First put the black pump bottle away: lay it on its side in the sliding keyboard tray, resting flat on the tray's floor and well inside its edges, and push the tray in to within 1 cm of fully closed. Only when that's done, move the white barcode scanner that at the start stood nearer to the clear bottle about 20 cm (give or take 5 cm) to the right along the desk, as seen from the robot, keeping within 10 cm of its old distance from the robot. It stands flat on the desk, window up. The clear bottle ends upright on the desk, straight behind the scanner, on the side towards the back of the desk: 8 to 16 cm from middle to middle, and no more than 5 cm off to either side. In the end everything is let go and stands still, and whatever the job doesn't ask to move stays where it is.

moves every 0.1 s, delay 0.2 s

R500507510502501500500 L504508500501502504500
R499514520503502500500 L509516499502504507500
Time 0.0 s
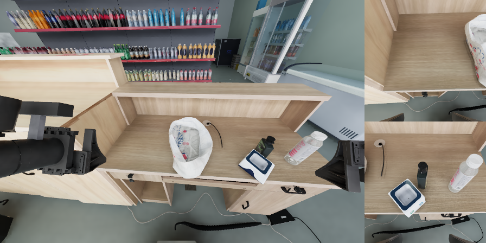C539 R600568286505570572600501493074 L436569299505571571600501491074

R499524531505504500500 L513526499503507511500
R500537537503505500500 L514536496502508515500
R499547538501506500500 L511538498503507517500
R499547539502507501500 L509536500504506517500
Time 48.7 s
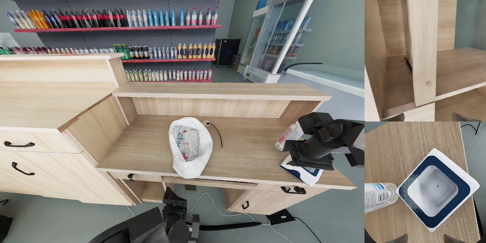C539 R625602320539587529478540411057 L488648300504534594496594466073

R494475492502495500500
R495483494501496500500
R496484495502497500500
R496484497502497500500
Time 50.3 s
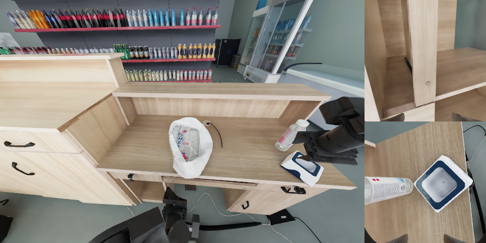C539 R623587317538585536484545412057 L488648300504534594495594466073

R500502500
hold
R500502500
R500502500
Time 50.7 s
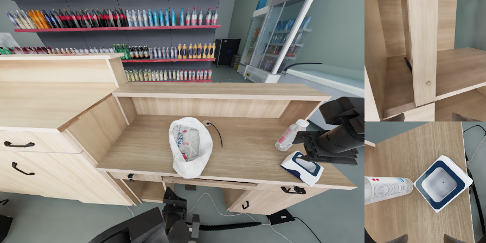C539 R623587317538585536484545412057 L488648300504534594495594466073

hold
hold
hold
hold
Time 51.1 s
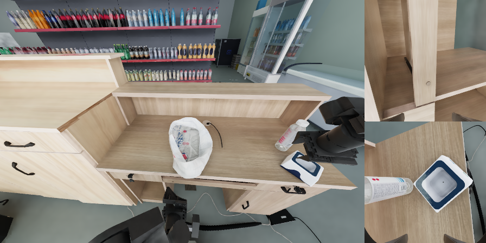C539 R623587317538585536484545412057 L488648300504534594495594466073

hold
hold
hold
hold
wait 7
done
